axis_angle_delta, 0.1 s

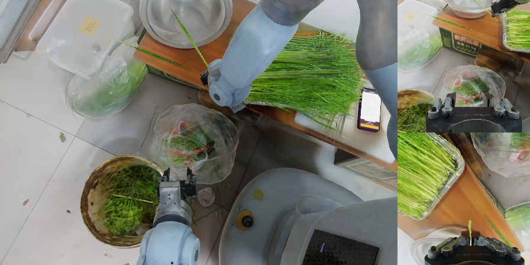R 457 -395 148, 35 -45 -82, 59 79 -18, 4. L 398 -50 233, 26 -51 -82, -89 -45 0, 49. Camera 311 8 1010, 10 -22 -97, -91 -42 0

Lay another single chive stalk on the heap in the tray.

right position: -0.3 0.0 0.8; rotation: 0.02 0.10 -0.99 9.0; gripper: 0.1
left position: 0.0 0.0 0.0; rotation: 0.49 -0.55 -0.68 0.1; gripper: 5.0
